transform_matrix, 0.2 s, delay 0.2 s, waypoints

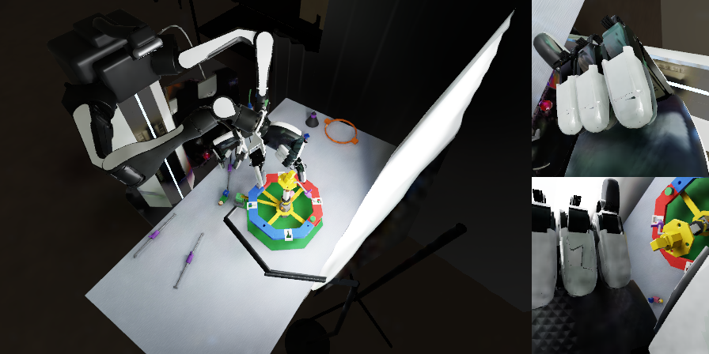R 560 39 390, 42 -47 -77, -58 -80 17, 90, tips 35 125 70, 36 9 77, 23 74 8, 39 72 -5, 53 72 -17. L 212 121 26, 12 -14 -98, -76 -65 0, 34, tips 30 -102 72, 31 -42 75, 20 -74 9, 32 -73 -5, 47 -73 -20. Camera 792 -290 1024, -36 40 -84, 74 67 0
right matrix: 0.696 -0.582 0.420 0.560 -0.380 -0.795 -0.472 0.039 0.609 0.169 -0.775 0.390; gripper: 0.090; thumb: 0.035 0.125 0.070; index: 0.036 0.009 0.077; middle: 0.023 0.074 0.008; ring: 0.039 0.072 -0.005; little: 0.053 0.072 -0.017
left matrix: 0.639 -0.760 0.121 0.212 -0.746 -0.650 -0.141 0.121 0.186 0.000 -0.983 0.026; gripper: 0.034; thumb: 0.030 -0.102 0.072; index: 0.031 -0.042 0.075; middle: 0.020 -0.074 0.009; ring: 0.032 -0.073 -0.005; little: 0.047 -0.073 -0.020

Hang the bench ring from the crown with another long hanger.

right matrix: 0.700 -0.576 0.422 0.560 -0.373 -0.799 -0.472 0.039 0.609 0.173 -0.774 0.390; gripper: 0.095; index: 0.036 0.010 0.077
left matrix: 0.643 -0.755 0.128 0.214 -0.740 -0.656 -0.147 0.122 0.195 -0.001 -0.981 0.011; gripper: 0.032; thumb: 0.030 -0.103 0.072; index: 0.031 -0.041 0.075
